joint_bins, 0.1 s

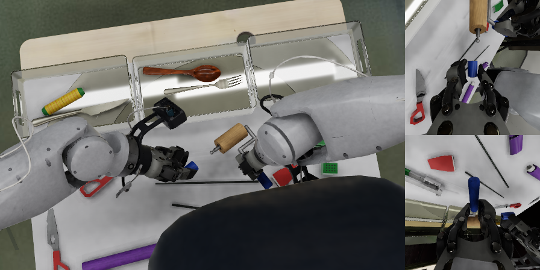R joints 10 -63 -46 -108 -141 -31 -25, 269 -81 125, -9 18 -98, -47 86 20, 18. L joints 28 -47 7 -91 -5 -16 -36, 278 52 129, -18 -68 -71, -62 -48 62, 22. Camera 187 34 1117, 16 -2 -99, -15 -99 0

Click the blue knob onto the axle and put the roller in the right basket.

128 127 128 128 128 126 128 0 127 125 127 132 124 126 123 0
